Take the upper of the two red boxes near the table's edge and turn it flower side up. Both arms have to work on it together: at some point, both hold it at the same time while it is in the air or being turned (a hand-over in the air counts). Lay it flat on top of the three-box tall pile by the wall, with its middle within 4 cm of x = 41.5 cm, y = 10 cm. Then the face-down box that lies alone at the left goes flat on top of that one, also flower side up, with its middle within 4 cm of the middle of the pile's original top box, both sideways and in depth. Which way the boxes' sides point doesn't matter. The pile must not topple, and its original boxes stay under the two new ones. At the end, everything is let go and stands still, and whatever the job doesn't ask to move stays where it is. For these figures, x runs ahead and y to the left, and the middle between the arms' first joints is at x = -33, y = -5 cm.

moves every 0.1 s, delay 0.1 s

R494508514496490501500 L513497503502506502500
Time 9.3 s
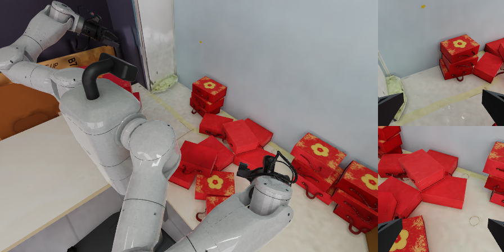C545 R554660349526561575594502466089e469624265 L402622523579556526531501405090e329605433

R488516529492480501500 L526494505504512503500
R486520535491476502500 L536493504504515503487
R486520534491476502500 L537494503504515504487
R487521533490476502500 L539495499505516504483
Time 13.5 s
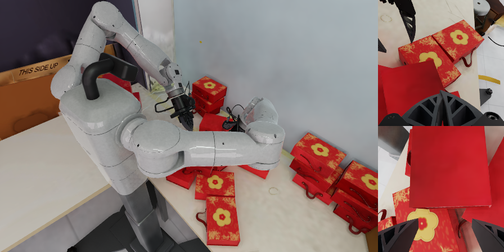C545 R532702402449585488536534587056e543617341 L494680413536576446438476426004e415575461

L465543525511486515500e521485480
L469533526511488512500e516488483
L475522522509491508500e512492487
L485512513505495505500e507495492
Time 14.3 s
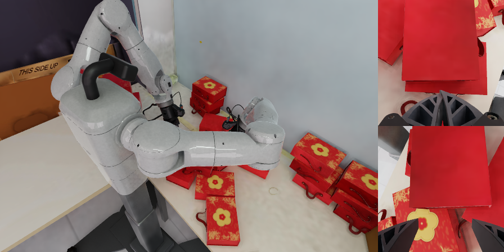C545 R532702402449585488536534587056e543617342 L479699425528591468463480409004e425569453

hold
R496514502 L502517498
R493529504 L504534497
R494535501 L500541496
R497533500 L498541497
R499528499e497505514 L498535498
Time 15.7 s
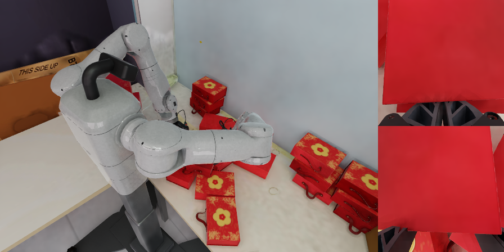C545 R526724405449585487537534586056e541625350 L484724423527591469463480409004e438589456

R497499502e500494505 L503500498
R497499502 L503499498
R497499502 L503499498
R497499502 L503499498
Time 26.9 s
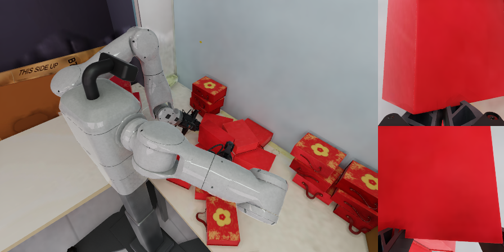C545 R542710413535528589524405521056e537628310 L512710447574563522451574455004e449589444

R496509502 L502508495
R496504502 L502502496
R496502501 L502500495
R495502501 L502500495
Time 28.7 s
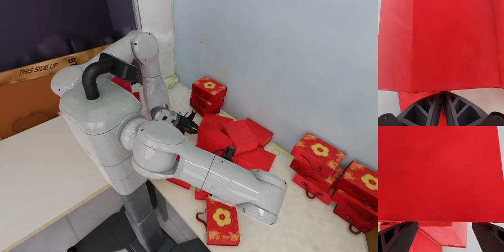C545 R544713410531535588529408527056e536627308 L509713447573566516447570452013e448591447

R505491498484502516500 L501493508489501510516
R504488500484502516510 L503491506488501509523
R506488501484502515510 L503492508489500509516
R506488501484501515513 L503493507489500510523
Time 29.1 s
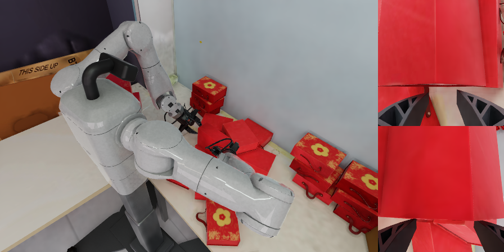C545 R543711410517566573554432550065e535619302 L508712448560580500435548441045e441584450

R507489501484502515509 L503492506489501510516
R509490501484502515512 L503492506489500509523
R507491502483501516509 L502494507488500509517
R508492502483502515511 L502495506488500509521
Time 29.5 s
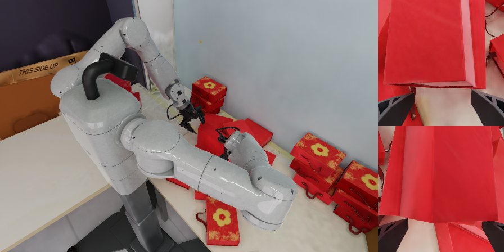C545 R543708409500583556567459562079e536616305 L508710448548587485429529436072e439583452

R508493502483501515508 L501497506488499510513
R508495501483501515505 L500498504488500510508
R509495502483501515500 L501499504488500510500
R507498501490501508500 L500500504493499506500
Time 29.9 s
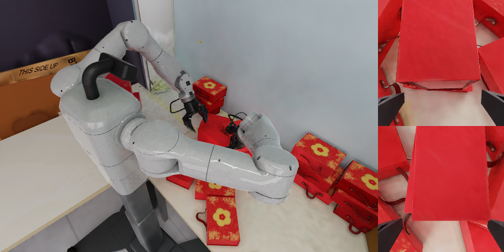C545 R543705409478592532573494568089e541614317 L509708449534588468426505433089e438586454

R508499502 L500501504
R504501498 L497501502
R503501498 L498501502
R503501497 L498501502
R503502497 L498501502
R502501498
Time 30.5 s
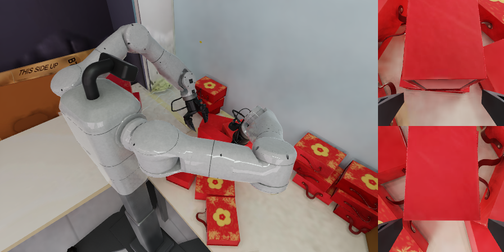C545 R545705410474592528573500568089e542613323 L509708449532588465426500432089e439589455

R502501498
hold
hold
hold
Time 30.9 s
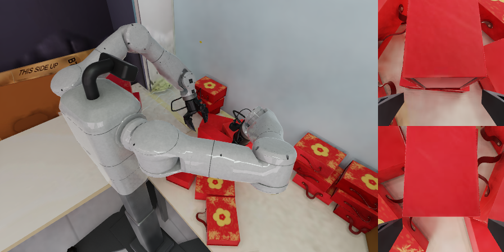C545 R545705410475593528574500567089e542613323 L509708450532588465426500432089e439589455

hold
R494503504 L503502495
R489505508 L506505490
R485504511 L510504486
R485501513 L512501486
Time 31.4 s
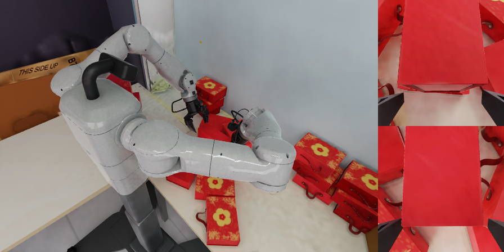C545 R543706411475593528574500567089e542614324 L510709448532588466426500432089e440590455

R485499515 L513499486
R485499515 L513499486
R491500510500500500463 L508500491500501500463
R496500504500500500463 L504500496500501500463
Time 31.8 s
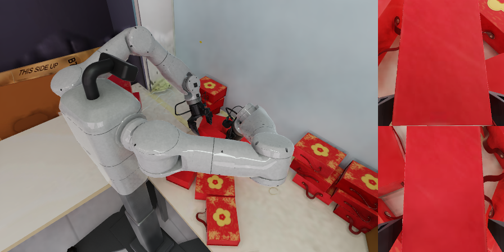C545 R538706417475593528574500567075e543614328 L515709442531588466426500433076e443591453

R498500501500500500477 L501500499500500500477
R498500501500500500485 L501500499500500500485
R498500501500500500485 L501500499500500500485
R498500502501500500485 L500500499500500499485
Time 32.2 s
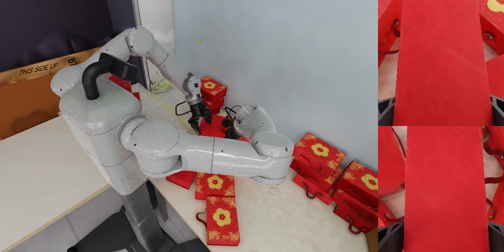C545 R538706417475593527574500567068e543614328 L515709442531589466426500433068e443591452

R498500502
R499500501
hold
hold
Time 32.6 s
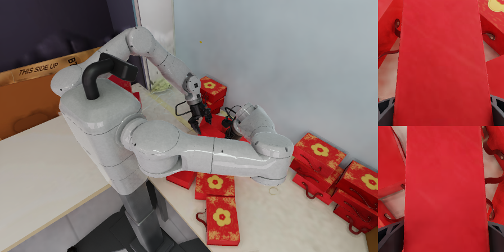C545 R538706417475593528575500567068e543614328 L515710443532588466426501433068e443590452

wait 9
R499489501 L500490499
R499479501 L501480499
R500473502501499499490 L502473500
R499473502503499498490 L501473501502500498490
R498473502505500495490 L500474500504500495490
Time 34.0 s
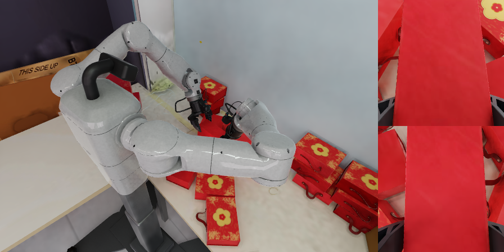C545 R537699416476593528574499567068e543612325 L514702442532588466426501433068e441585452

R497473500507500493490 L500473499506500493490
R498473501509500491490 L500473500508500491490
R498472502511500490490 L501472501509500490490
R500473503511500489490 L502473502510500489490
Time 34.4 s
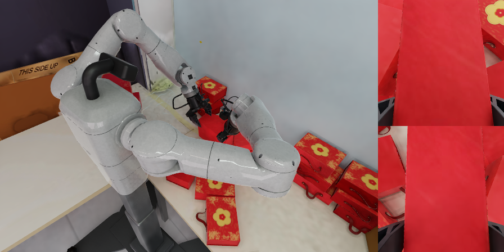C545 R537689416486592537574485566068e541610317 L514693442542587475427516434068e435575449

R502473505511500489490 L505473505510500488490
R504475508511500489490 L507475507510500489523
R506476510511500489490 L509476509510500489523
R508479511510500489490 L509479514510500490515
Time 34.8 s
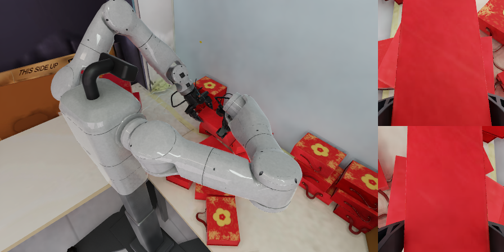C545 R538680418501586551569463562068e538610309 L517682444557581487431538438081e430566446

R510481512510500490490 L509481517510499490500
R510483513509500491490 L509483520509499491500
R511484514508500491490 L508485521508500492500
R510486516508500492490 L504487529508499492500
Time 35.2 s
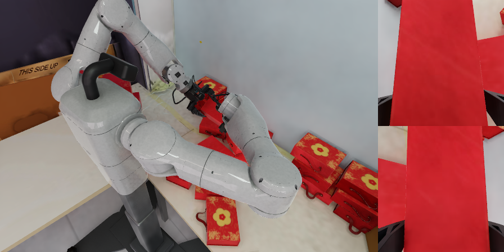C545 R542673424513577562562445555068e537611307 L521675449568573496438555445089e428563444

R508488518508500492490 L498489535508499492500
R504491518506499493490 L492491538508498493500
R502493517505499493490 L489494538507498494500
R503495522507500492490 L484496547507499493500
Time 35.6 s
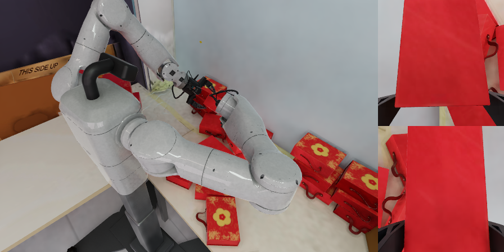C545 R545668431521569569555433549068e538611310 L521670461576565504445568451089e425563446

R501498527508500491490 L479498558508499492500
R497503534508500490490 L473503563508498493500
R494507539509500490490 L470506563507498493500
R488511549510500488490 L467511548504499500500
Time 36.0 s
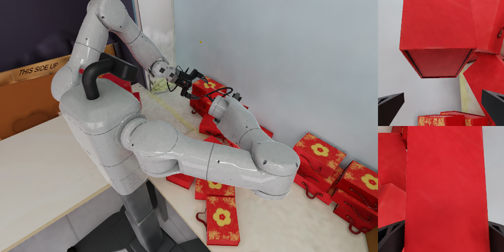C545 R545668445532554578544419538068e541614323 L511669485584553509454580461089e420566452

R485513557512500487490 L464515534501500507500
R481514557511498488490 L466515514499504513500
R484514552510499488490 L465517503497505518500
R487511549510500489490 L468515496497506520491
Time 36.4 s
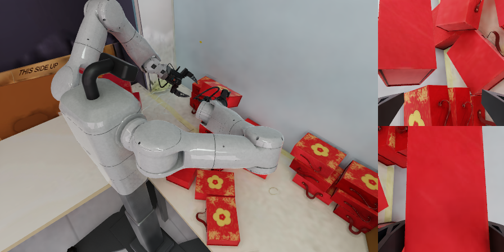C545 R540673465539536585529408525068e542622343 L498677490576565504441571461089e417567455

R488511546509500490490 L470514495497506520491
R489510545508501490490 L471514494497506519481
R489511544508501490490 L470515494496506520485
R488510543509500491490 L469516493496506520479
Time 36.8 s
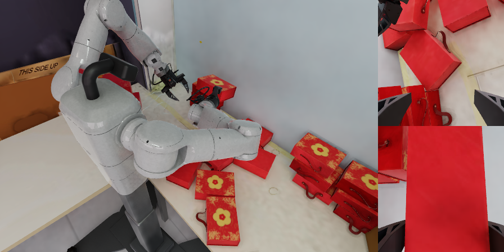C545 R535678484544518588514402513068e535633362 L484684485553585491419546464071e420565452

R487510541508500491490 L470517493496506520485
R487507538506500493490e467515537 L469518492496506521479
R486505536505500494490 L470517492496506520485
R488503531503501495490 L470518490495506520479
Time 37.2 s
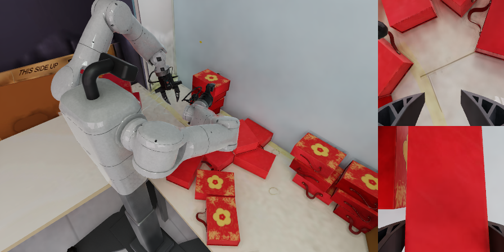C545 R530682501545504589503400503068e522642377 L471691480523595480406517471044e427568450

R488504526502500498490 L470518491496506520485
R489506524 L471518490496506520474
R490510521 L471518489495506520480
R494506512 L484512495497503511491
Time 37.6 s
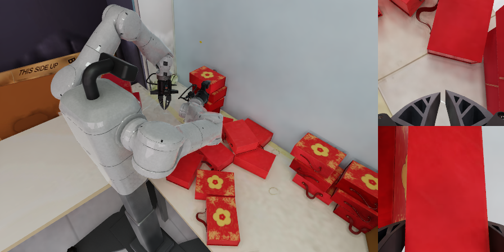C545 R525685511545500589501400500068e510645386 L458697474492596472403486480010e433573450

R499500504 L497505500
R503498500 L501500503
R502498500 L501500504
R502498501 L500500504
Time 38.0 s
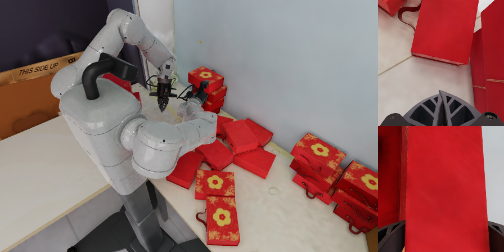C545 R523686513545500589501400500068e506646389 L455700473485594470404480483003e436577450

R501498501 L500500503
L500500502
hold
hold
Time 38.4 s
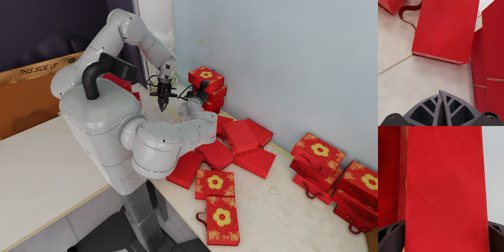C545 R524686513545500589501400500068e506646389 L455700473486594470404480482003e436577450

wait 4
R501504500
R501509500
R499510499
R499508499
R499504500500500500523
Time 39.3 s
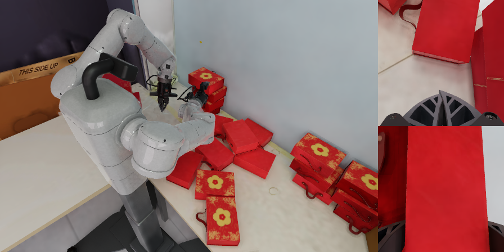C545 R524688513545500589500400500068e504648389 L455700474486594471404480482003e436577450

R500503499500500500523
R499502500500500500516
R500502499
R499503499
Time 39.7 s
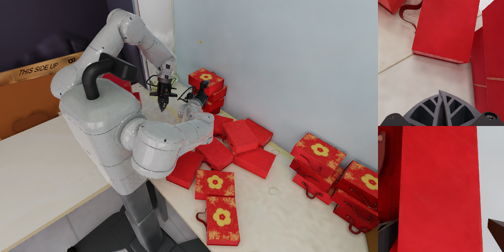C545 R524688514545500589500400500089e503648389 L455700474486594471404480482003e436577450

R500503499
R500502499
hold
hold
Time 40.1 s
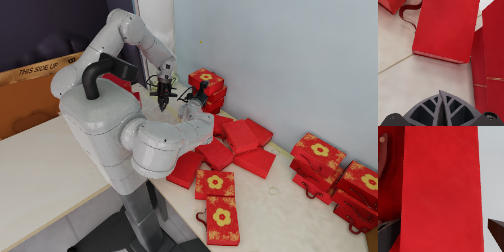C545 R524689513545500589500400500089e505648388 L455700474486594471404480482003e436577450

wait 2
R497501485
R494501471
R490503455498502507500
R486502445496503513500
R482503442494504519500
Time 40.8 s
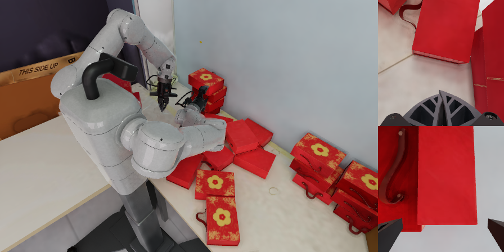C545 R521690499547505588506400503089e515649379 L455700474486594471404480482003e436577450

R482504442492506523500
R479504444492506524500
R479504443493506524500
R477506443493506523500
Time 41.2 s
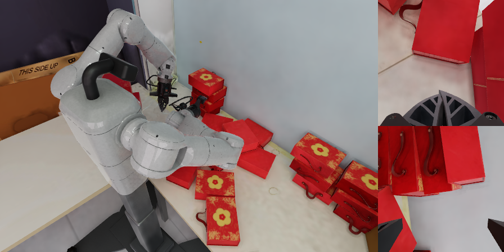C545 R513694474549532581538409512089e526651363 L455700474486594471404480482003e436577450

R476505443492505522500e517487478
R472508444492505522493
R472508445492506522493
R469511447492506523486
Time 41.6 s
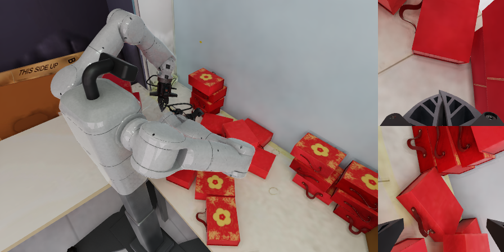C545 R502698450541557571568429518085e532648352 L455700474486594471404480482003e436577450

R469510450493507523489 L499501500
R466512452492507523483e505496482 L498504497499502501500
R464513455492507523487e509488489 L497508495498503502500
R463513460492506521482 L497513491497504503500
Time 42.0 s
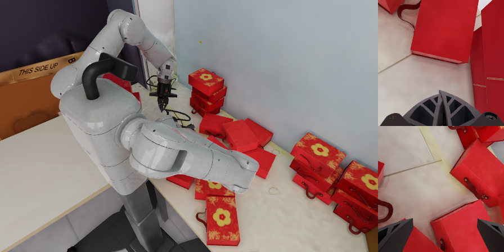C545 R487704428524577559590460517064e532651342 L455701473484594470404479483003e436578451

R461516462492506522487 L496515489497505503500
R458517467492506522484 L495517488496506503500
R456517471491506522489e497504493 L495518487496506502500
R455516479492506523489e497505498 L494519487496506503500
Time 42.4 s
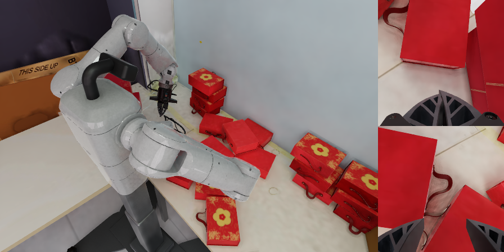C545 R470712413501588547599493511042e532652336 L453707470479592467404474491003e439583452

R457517484492506522493 L495518487496506503500
R462517490491507522500 L495518487496506503500e502518507
R464515496491507522500 L495518487496506503500e500518508
R483508501495505512500 L497511492497503501500
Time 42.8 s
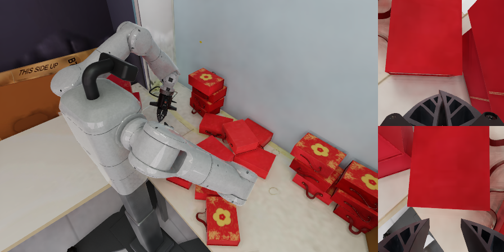C545 R451718406474589537596528501033e530655334 L451714465472589465405470501003e441589453

R498502502499502503500 L499504496
R501499503
R501500502
R501500502
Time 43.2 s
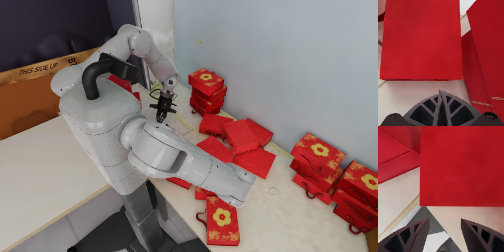C545 R448719406468588535594535497033e529656334 L450716464471588464405469502003e441591454

R501500502
hold
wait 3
R500514504501500498509 L500517498500500503500
R500528509501500496509 L501533496501500506500
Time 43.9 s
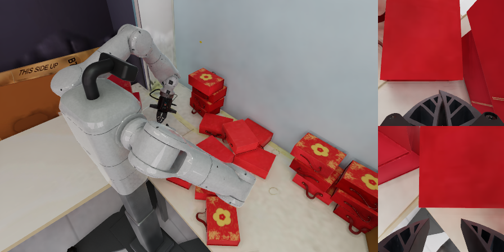C545 R449720407469588536594534497035e528657334 L450717464470588464405469502003e441593454

R498533503500500497507 L499540493500501507500
R498531501501500497500 L499539495500501507500
R499528497500500497500 L499534497500500505500
R498523497500500498500 L499529497500500504500
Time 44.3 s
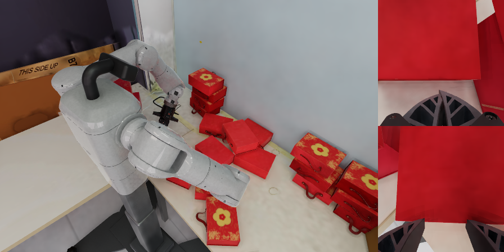C545 R449732410474589538596529497043e525661336 L451731463462586465408461503003e445607454

R499518500 L498522495
R499514503 L499518492
R500508506 L499510491
R499503506 L499504490
